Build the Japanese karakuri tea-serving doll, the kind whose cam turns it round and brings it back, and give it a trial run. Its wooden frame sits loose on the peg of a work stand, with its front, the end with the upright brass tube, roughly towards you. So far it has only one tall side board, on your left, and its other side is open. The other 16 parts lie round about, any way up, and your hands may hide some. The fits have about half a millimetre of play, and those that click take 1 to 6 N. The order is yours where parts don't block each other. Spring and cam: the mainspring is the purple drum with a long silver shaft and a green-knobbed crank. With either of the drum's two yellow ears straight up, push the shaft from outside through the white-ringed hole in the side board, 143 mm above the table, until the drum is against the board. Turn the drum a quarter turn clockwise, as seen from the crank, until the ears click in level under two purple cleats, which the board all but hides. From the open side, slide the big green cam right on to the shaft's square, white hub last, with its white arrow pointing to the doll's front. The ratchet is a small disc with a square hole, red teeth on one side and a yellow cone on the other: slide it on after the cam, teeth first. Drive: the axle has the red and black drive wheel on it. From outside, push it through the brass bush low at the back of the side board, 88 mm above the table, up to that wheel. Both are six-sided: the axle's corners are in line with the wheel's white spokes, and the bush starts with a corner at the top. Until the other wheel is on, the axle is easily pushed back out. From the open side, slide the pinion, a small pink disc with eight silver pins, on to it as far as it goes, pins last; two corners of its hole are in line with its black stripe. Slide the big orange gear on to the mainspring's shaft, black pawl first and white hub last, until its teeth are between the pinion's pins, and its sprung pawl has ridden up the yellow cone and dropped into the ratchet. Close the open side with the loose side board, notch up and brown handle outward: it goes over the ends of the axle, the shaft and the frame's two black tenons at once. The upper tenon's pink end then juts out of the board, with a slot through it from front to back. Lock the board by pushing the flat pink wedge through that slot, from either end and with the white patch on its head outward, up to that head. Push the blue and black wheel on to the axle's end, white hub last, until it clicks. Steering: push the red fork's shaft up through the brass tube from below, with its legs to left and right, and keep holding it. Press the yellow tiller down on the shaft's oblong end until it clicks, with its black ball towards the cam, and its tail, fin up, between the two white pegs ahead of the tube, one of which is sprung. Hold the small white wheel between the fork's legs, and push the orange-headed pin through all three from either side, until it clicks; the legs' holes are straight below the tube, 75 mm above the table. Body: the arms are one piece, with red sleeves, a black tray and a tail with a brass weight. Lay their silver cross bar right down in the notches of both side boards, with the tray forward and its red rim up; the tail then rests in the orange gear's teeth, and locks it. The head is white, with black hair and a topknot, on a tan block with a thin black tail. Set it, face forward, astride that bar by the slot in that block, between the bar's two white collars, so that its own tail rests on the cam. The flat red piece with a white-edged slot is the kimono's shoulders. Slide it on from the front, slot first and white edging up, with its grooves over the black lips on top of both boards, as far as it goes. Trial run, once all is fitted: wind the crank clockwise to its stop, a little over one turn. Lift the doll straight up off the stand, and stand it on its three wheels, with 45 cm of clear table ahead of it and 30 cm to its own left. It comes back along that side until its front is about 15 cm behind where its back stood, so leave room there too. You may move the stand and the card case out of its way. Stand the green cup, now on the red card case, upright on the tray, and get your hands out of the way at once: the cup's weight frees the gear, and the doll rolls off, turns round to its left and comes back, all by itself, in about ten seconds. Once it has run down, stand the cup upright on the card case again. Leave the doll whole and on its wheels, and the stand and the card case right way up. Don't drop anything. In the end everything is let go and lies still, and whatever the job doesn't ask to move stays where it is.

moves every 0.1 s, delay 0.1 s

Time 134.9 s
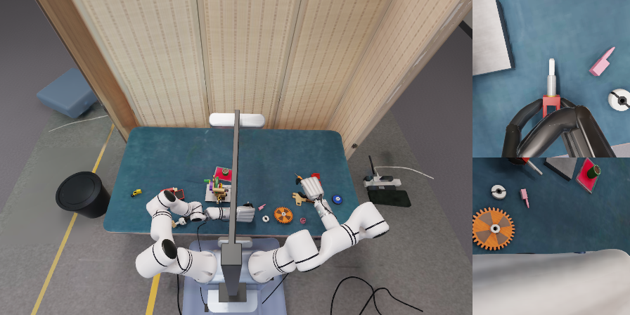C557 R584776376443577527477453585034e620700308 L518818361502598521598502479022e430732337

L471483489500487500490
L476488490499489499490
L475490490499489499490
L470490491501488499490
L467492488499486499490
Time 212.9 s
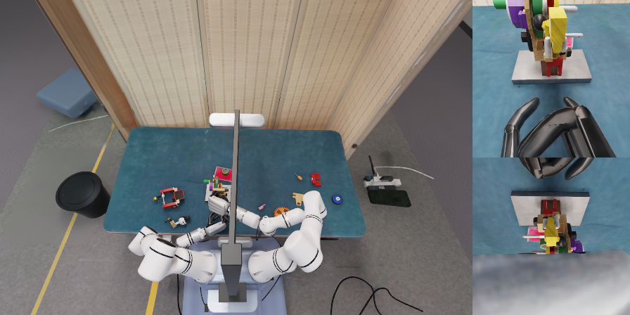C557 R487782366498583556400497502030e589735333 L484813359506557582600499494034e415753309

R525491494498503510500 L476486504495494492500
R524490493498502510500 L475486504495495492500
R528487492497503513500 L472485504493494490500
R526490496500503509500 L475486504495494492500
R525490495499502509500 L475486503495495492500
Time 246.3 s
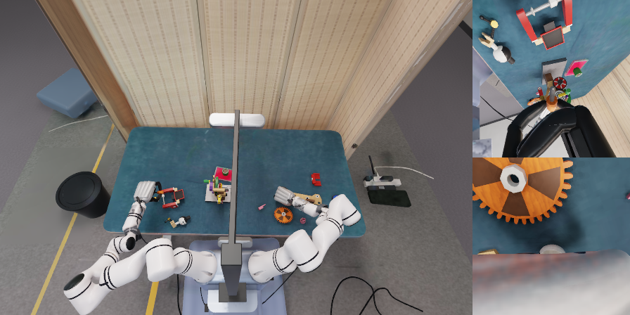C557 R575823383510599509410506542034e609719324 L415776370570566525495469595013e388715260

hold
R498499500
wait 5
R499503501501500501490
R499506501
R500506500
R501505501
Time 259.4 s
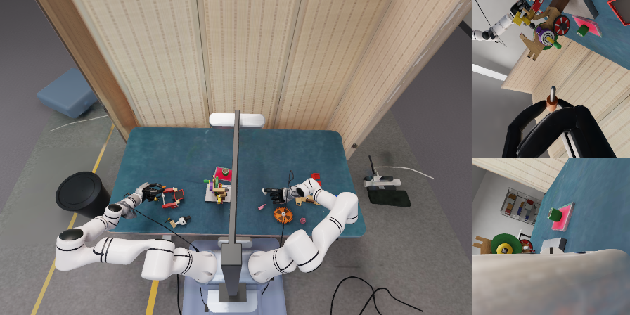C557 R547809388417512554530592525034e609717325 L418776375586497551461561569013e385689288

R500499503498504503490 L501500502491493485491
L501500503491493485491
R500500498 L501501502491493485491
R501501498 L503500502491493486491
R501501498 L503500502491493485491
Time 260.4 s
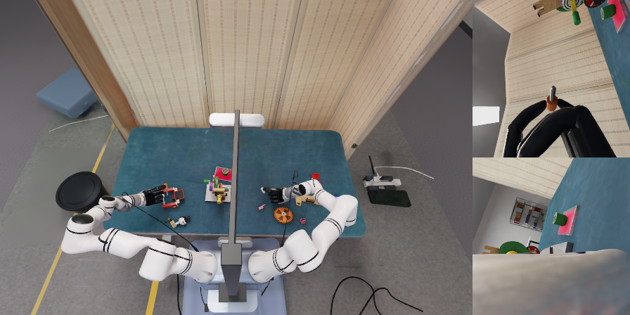C557 R546808389418508557525595521034e609720324 L420777379557480579488594533013e387690300

L522512512490488492491
L524513512490488493491
L524515512489488493491
L525515513489488493491
L525515513490487494491
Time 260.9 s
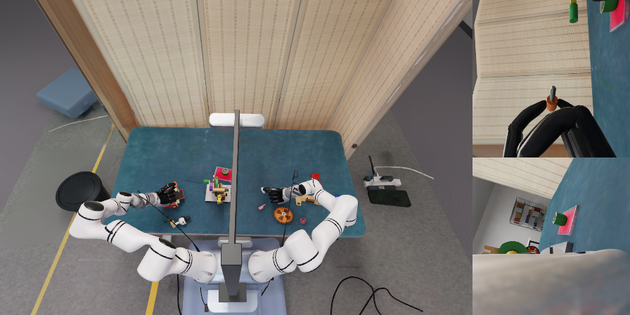C557 R546808389418509557525595521034e609720324 L431784385533491594497599511013e391690311

L525515512490487494491
L525515510490487494491
L524515505493486496491
L523516499495486497491
L522517492496484499491
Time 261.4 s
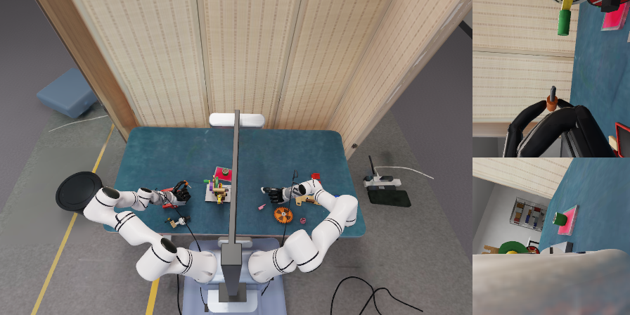C557 R546808389418509557525595521034e609720324 L442792390506504600506600495013e398692323

L522516488499483501491
L522517482500483501491
L519519479500482502491
L520519479501482502491
L522518480501482502491
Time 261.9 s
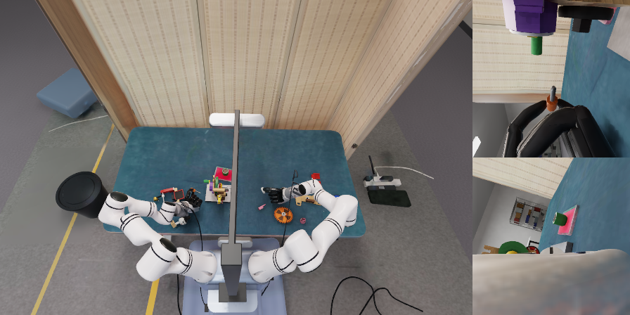C557 R546808389418509557525595521034e609720324 L451800384473504596505600497013e401709326

L521517481500484502491
L521514483500487502491
L516511487500490501491
L510507493500495500491
L507505495501495501491
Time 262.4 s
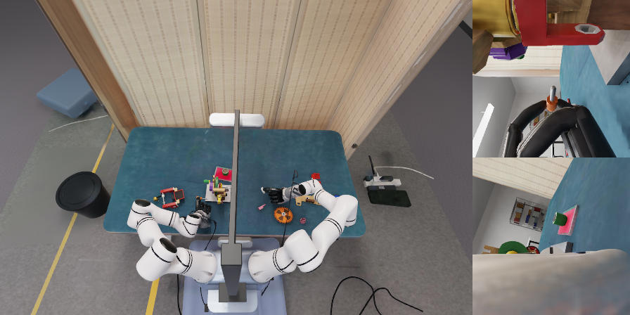C557 R546808389418509557525595521034e609720324 L458807376450503587502600498013e414733329

L506504495501494501491
L509505494500495500491
L507505496500495501491
L506504496500495501491
L506504495500496500491
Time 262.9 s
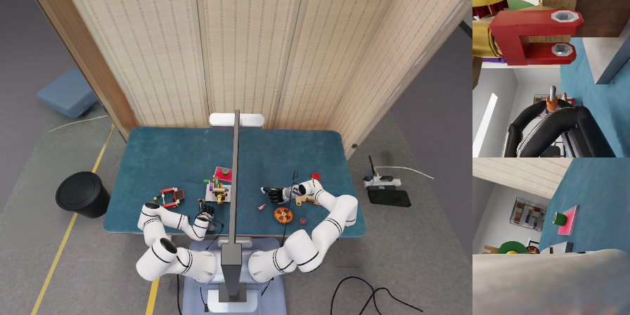C557 R546808389418509557525595521034e609720324 L461810373441501581500600499013e421740329

L505504495500496501491
L504503497501497501491
L503502499
hold
hold
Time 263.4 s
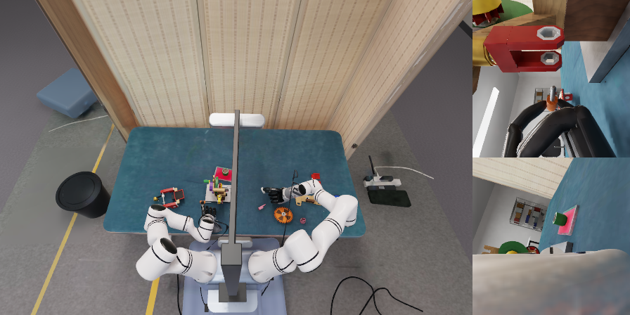C557 R546808389418509557525595521033e609720324 L462811372438500578500600500013e425743329

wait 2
L500502496496497494491
L499504491492494487491
L497504490491492485491
L496504491491492486491
L497504491491492485491
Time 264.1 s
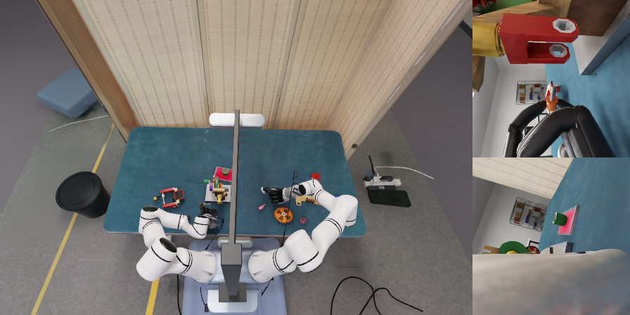C557 R546808389418509557525595521033e609720324 L462813368432522570519597488013e417741325

L497504491491492485491
L496504491491492485491
L496503491491492485491
L496503492491492485491
L497504492491492485491
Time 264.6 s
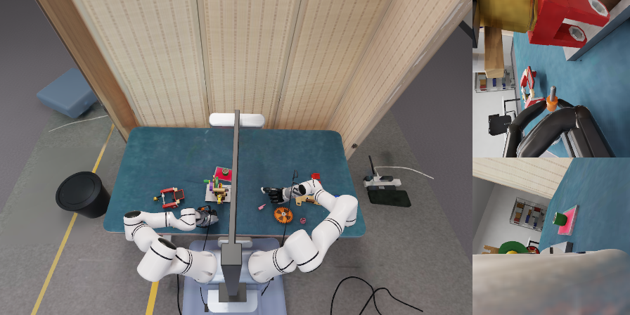C557 R546808389418509557525595521033e609720324 L461815363434551555547585477013e405737318

L495504492491491486491
L495504492491491486491
L496503493491491486491
L495503494491490487491
L495503496490490487491
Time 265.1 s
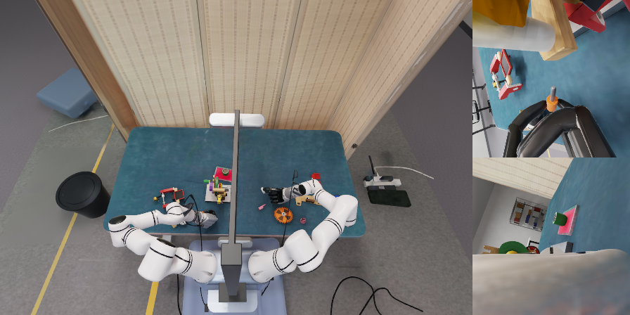C557 R546808389418509557525595521033e609720324 L461818358443573537568568472013e397731312

L496503496489489488491
L496502498488488489491
L497501497488489489491
L497502497487488489491
L498503496487489489491
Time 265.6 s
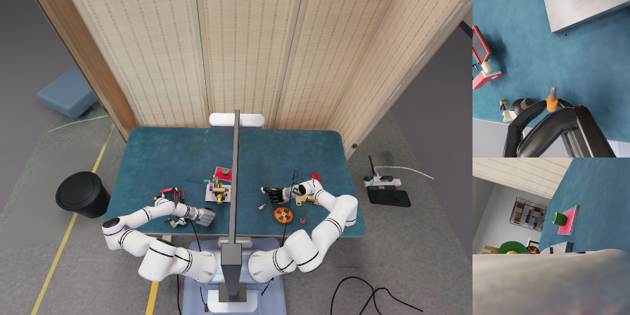C557 R546808389418509557525595521034e609720324 L460819356456589512585546473013e394730309

L499502495487489488491
L500502494487489488491
L500503495488490489491
L501502496488490489491
L502501498488488489491
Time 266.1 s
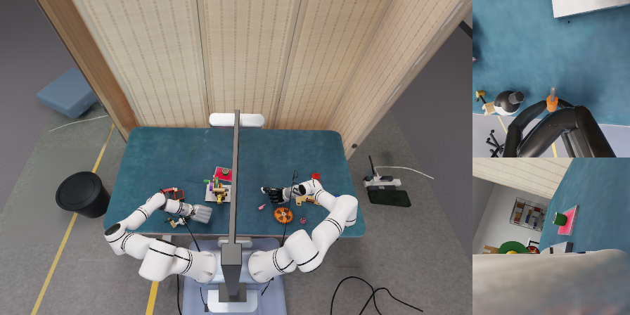C557 R546808389418509557525595521034e609720324 L459820354477595482596520483013e396736305

L503501500488488490491
L505500502489487491491
L507499504490487492491
L508498506491486492491
L508499507490485492491
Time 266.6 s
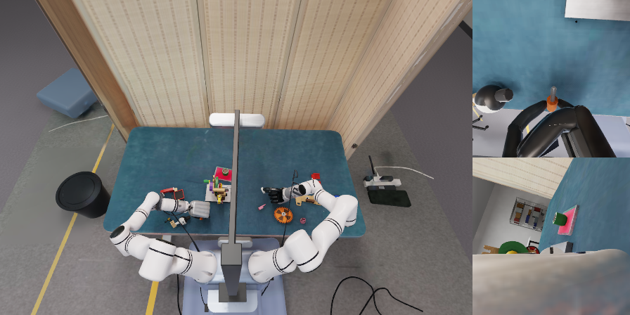C557 R546808389418509557525595521034e609720324 L461820354496592461600505502013e399741305

L508499507490485493491
L508499507491485493491
L508498508491485493491
L507498508490485493491
L507498508491486493491
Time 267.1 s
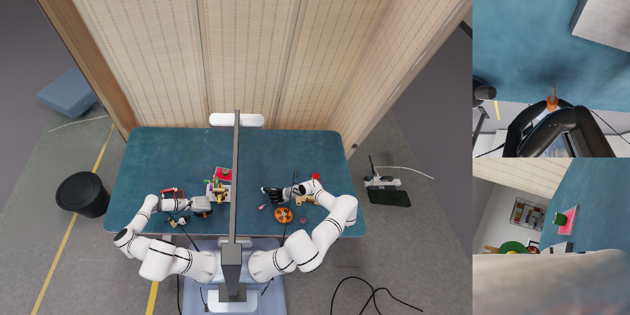C557 R546808389418509557525595521034e609720324 L466820357520582447596495529013e402744304

L507499508491485493491
L507503507492487494491
L505505506494489495491
L503503504496493496491
L501504503498496498491
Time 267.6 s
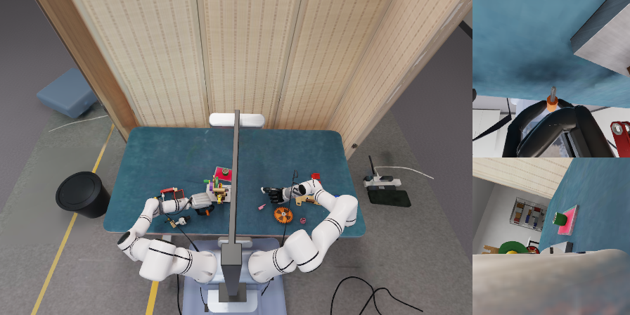C557 R546808389418509557525595521034e609720324 L469821360540571442587492549013e404748302

L501505502
L502506502499498499491
L502506502498497498491
L502505502499498498491
L501502502
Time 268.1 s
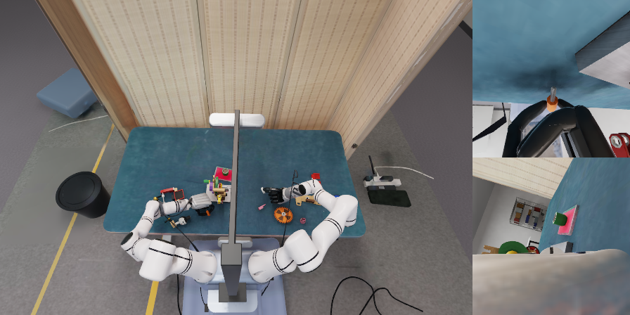C557 R546808389418509557525595521034e609720324 L469824361544569442584491553013e407750302

hold
hold
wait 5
L500503500499500500491
L500506500
L500505500499501500491
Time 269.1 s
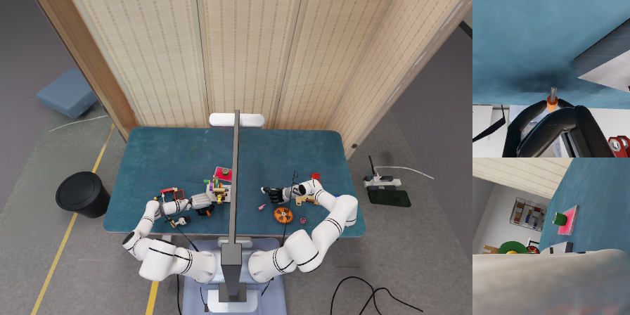C557 R546808389418509557525595521033e609720324 L469825361545568442584491554013e408751303

L501504500
L501505500
L500506499
L500505500
L500502500
